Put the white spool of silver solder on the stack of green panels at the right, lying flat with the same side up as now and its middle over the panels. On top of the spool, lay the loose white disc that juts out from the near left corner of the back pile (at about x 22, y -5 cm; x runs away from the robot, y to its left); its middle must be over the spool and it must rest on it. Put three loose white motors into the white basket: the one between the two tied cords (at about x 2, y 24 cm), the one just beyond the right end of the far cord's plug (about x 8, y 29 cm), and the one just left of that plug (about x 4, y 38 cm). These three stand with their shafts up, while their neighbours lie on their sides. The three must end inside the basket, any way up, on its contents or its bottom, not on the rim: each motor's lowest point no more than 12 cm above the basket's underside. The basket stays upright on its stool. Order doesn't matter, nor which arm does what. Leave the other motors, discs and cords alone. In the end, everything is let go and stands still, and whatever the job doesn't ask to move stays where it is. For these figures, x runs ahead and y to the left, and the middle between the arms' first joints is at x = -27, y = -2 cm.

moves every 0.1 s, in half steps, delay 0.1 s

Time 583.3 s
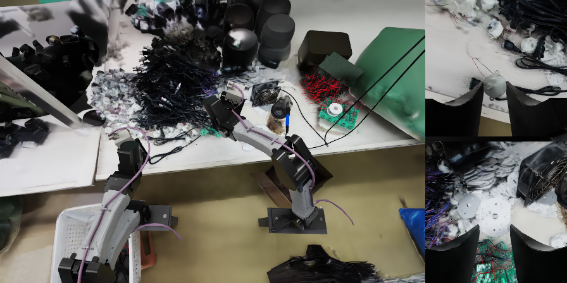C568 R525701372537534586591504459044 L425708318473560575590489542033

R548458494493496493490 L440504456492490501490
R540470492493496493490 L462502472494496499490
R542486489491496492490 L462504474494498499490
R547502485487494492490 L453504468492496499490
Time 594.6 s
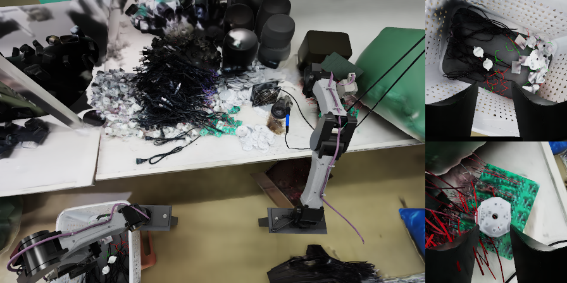C568 R636709368589546493493498400044 L363766211444577471453499588050

L485426540497526508500
L487430542497526508500
L501436557500530502500
L501426567499534504500
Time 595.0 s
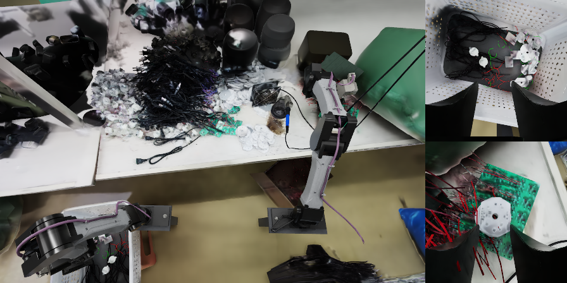C568 R636709368589546493493498400044 L362755216441577477463499593050

L492436549497528508500
R500496500500500500519 L495442556497530506500
R500496500500500500519 L505446568500532502500
R500496500500500500516 L506434576499536504500
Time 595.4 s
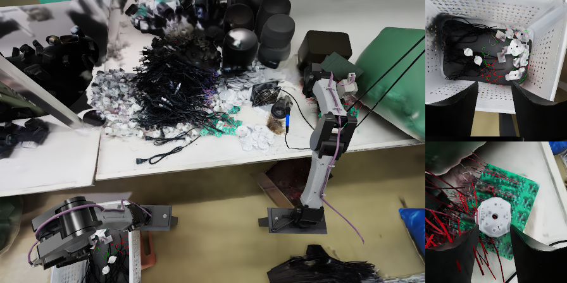C568 R636709368589546493493498400053 L363745224438577485475499597050

R500496502 L499446557499530508500
R500496500 L500452561499530508500
R500496502 L511456573502534502500
R500496502 L511446583502538502500
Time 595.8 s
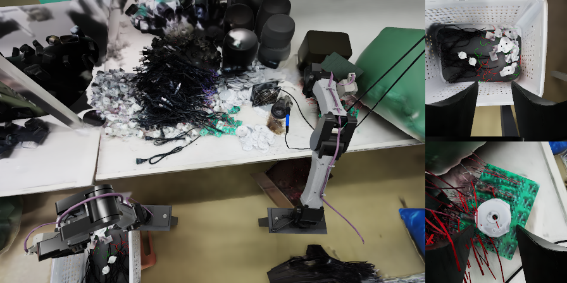C568 R636709368589546493493498400062 L363737233436577493489499599050

R500494502 L501456559499528506500
R500464502501496496500 L497444570498534510500
R499432504502492490500 L503432592501542508500
R474408508502480490500 L501412608500550512500
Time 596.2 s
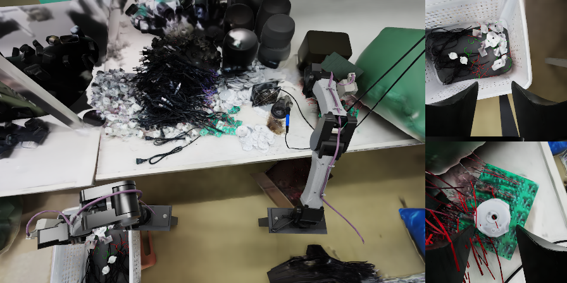C568 R636709368589545493494496400062 L367731244438578505505498600050

R452384508504470488500 L492400610499552516500
R437396504504466490500 L498412601500548514500
R436426498497468493500 L506426590502544512500
R451462490491474494500 L510440575502538511500
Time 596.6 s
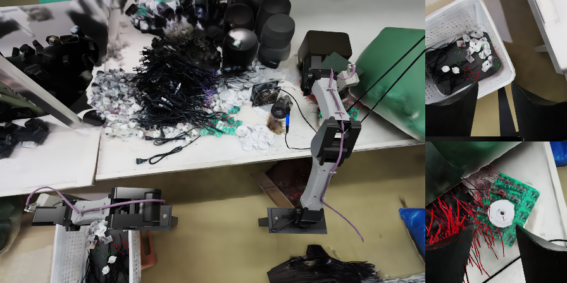C568 R629694371590542508508503400062 L369720261439577521531499595050

R473488490488484496500 L516446576502538511500
R488494488488492498500 L521446580502540511500
R497492491494496499500 L520450574502536511500
R497490493 L525452573504536511500
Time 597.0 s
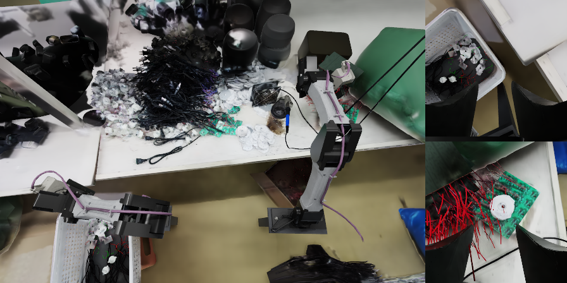C568 R625692370590541513516498401062 L372714273444576533549499587050

R497490495 L532456576505538509500
R496490497 L532460568505534509500
R496490497 L535462569505534509500
R498490498 L543466570505536509500
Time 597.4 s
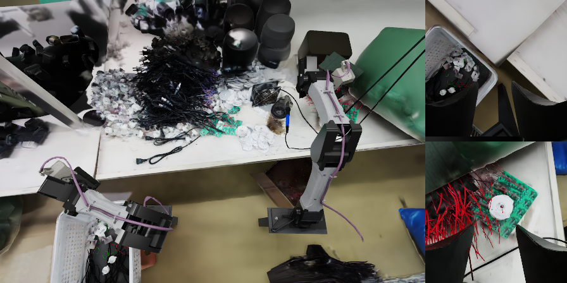C568 R625692370590541513516497401062 L377711284449574544565500576050

R498494498 L541468561505532507500
L543472560507530507500
L547474562507532507500
L545476558507528507500
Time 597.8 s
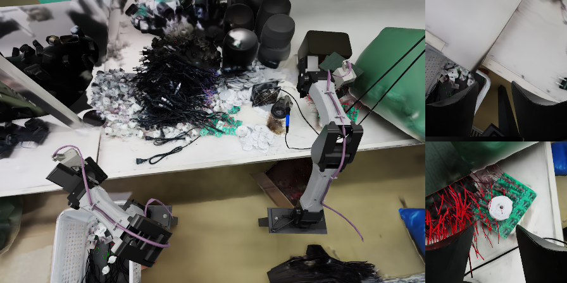C568 R625691370590541514516497401062 L385709294458573554579500561050

L548482556505528507500
L551486559507530509500
L548490552507526507500
L553498549505526505495
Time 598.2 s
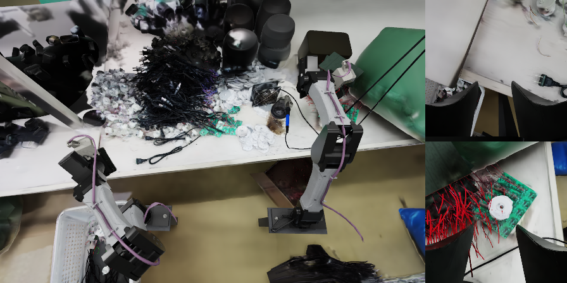C568 R625691370590541514517497401062 L393707305468570563590501545050

L561506550503528505495
L558512544502526502500
L560520540500526500500
L562520542500528500500
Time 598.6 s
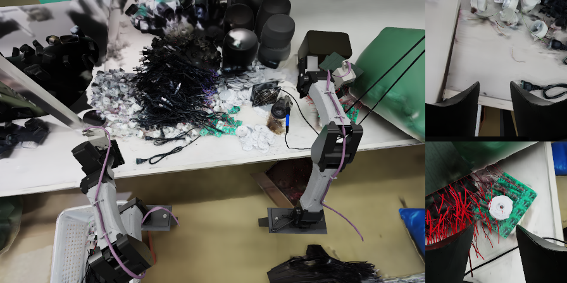C568 R625691370590541514517497401062 L402706314477567571596503528046

L560518540500528500500
L562520541500530500500
L566518545502532502500
L560518540502530502500
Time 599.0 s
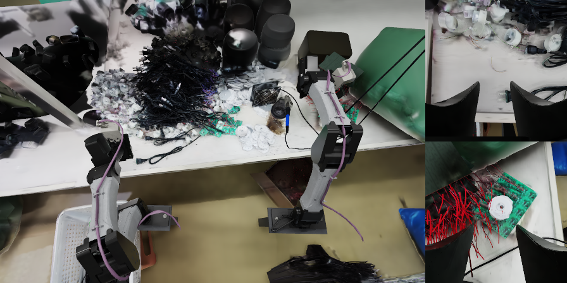C568 R625691370590541514517497401062 L411707324489565575599503511046

L563518539500530502500
L564518543502532502500
L562514541502532502500
L560506542504534503500
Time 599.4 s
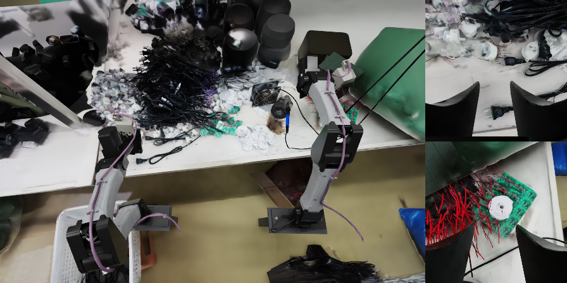C568 R625691370590541514517497401062 L420711331501565576600504496046

L560498544506534501500
L557490548508534501500
L552482543508530499500
L545480538508526499495
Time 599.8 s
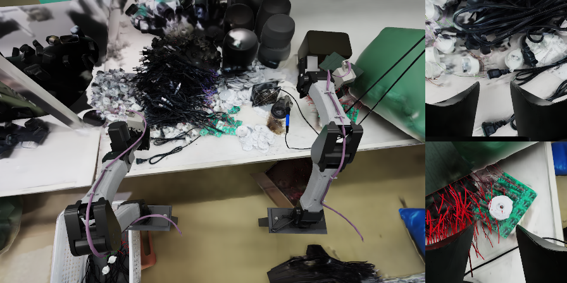C568 R625691370590541514517497401062 L428714337511565575598504482046

L539480533510522500495
L536480530510520500500
L533480524508518499500
L531480523506518499500
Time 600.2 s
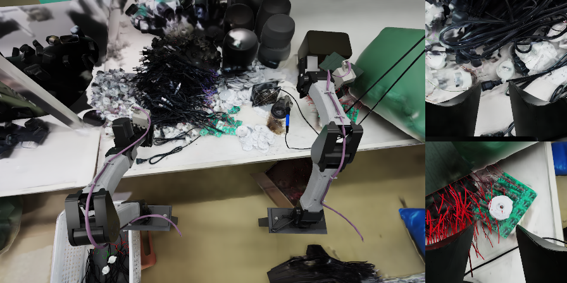C568 R625691370590541514517497401062 L432715341517564575597504474041

L531478523508516499500
L530478525508516499500
L529478521508516499500
L523478518508514501500
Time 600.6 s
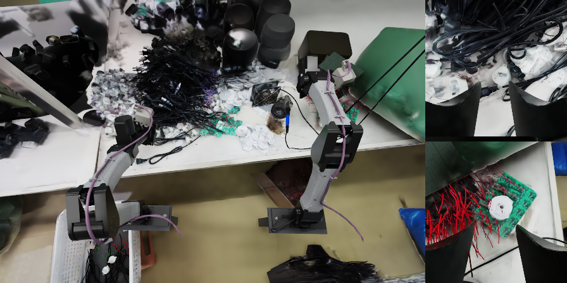C568 R625691370590541514517497401062 L434715343521564574595504470041

L520478513508512501500
L518478513508510499500
L516478511506508499500
L516480511506508499500
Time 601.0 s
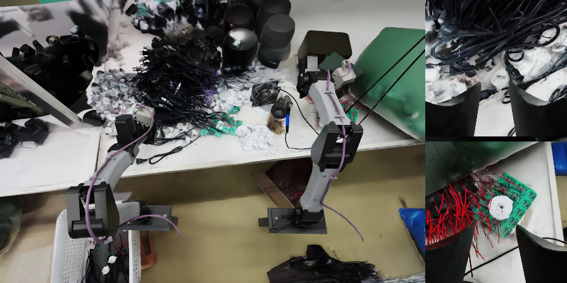C568 R625691370590541514517497401062 L435715344522563574595504468041

L516480511506508499500
L513484506504506499500
L508488503
L504492503
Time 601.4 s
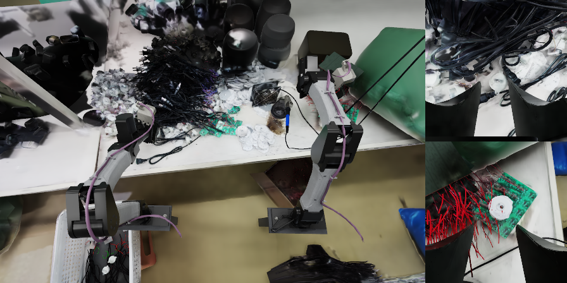C568 R625691370590541514517497401062 L436713345524562575594504466041

L502494500
hold
hold
hold
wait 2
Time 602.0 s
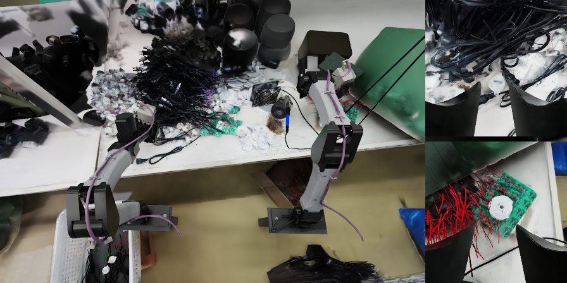C568 R625691370590541514517497401062 L437713345525562575594504465041

hold
L500508500498504502500
L500518500493510503500
L500530500489514502500
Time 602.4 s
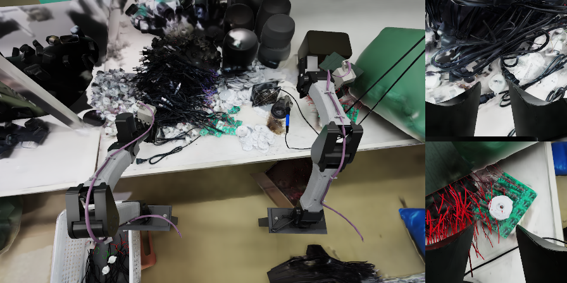C568 R625691370590541514517497401062 L437712345526562575593505464041

L500544502486514502500
L500552498484512501500
L494548497486506500500
L492542497488502500500
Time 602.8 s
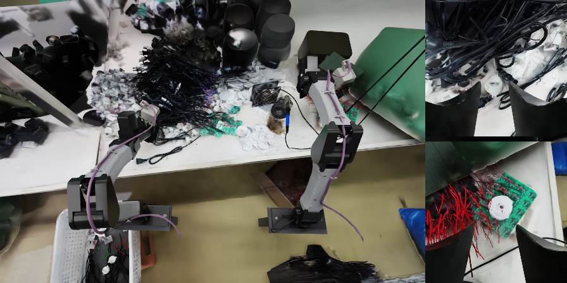C568 R625691370590541514517497401062 L439717346530566569590503457041

L492532499490500498500
L492530499490500498500
L492530499490498498500
L490534498490498500500
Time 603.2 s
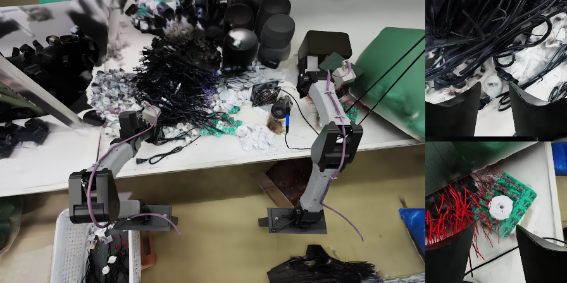C568 R625691370590541514517497401062 L439720346532568566589502455041

L490540498488498500500
L490540496488498500500
L490540496489496502500
L488540496489496504500
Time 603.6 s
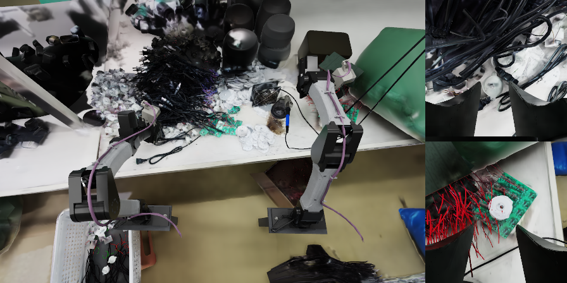C568 R625691370590541514517497401062 L439720346534568565589499455041

L487540496489494504500
L486540498489494504500
L486540498491494505500
L487540496491494505500
L487540496489494504500
L487540496489494504500
L487540496491494505500
L486540498491494505500
L487540496489494504500
L487540496489494504500
L486540498491494505500
L500500500500500500500
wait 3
L498500500502496500500
L496498499502494500500
L494498497504490501500
L491498494504488501500
L490502488502486500500
